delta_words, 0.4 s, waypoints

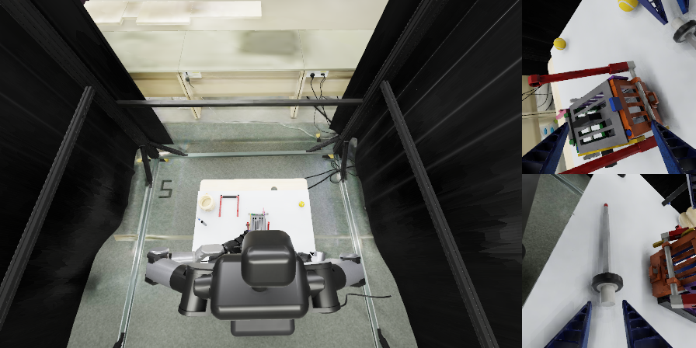R 93 1411 91, -87 47 17, -18 -61 78, 33. L -39 1294 173, 67 64 38, -27 69 -67, 85. Camera 1440, 1 91 42, 100 -1 0

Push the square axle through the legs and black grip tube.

R left 13 down 7 away 3 tipaway 0 open 1 L right 0 close 1
